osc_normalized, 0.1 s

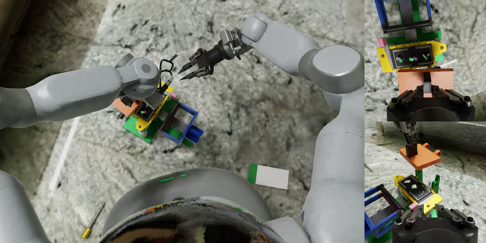R 527 -86 217, -8 80 -60, 99 10 0, 23. L 471 86 256, 20 16 -97, -63 78 0, 14. Camera 115 -5 1261, 24 -5 -97, -20 -98 0

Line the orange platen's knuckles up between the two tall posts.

[0.000, 0.000, 0.000, 0.000, 0.000, 0.000, 0.51, -0.010, -0.039, -0.014, 0.002, -0.005, 0.007, 1.00]
